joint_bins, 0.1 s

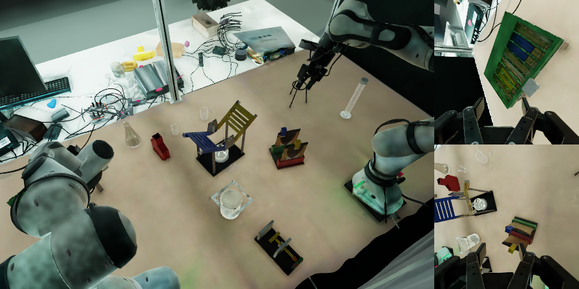R joints -19 -28 22 -134 36 103 -7, 406 -372 377, -1 42 -91, -5 -91 -42, 61. L joints -6 -10 8 -145 69 140 -22, 511 657 245, 32 61 -73, -34 -64 -69, 70. Camera -189 381 1154, 52 -29 -80, -49 -87 0

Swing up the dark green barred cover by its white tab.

128 128 128 128 128 128 128 178 130 131 129 125 140 133 120 201
